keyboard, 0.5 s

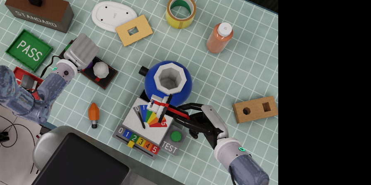R 92 816 133, -90 -2 43, 29 71 64, 25, tips -13 73 144, -28 112 143, -27 76 81, -46 83 80, -63 89 75. L -176 1054 346, 0 100 0, 59 0 81, 52, tips 14 57 146, 28 125 143, 26 80 79, 43 81 74, 61 89 69. Camera 1109, 0 98 22, 100 0 0

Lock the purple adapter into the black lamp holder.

R> x25 L> f2 w1 x52 thumb 0 9 -2 index 0 -7 -2
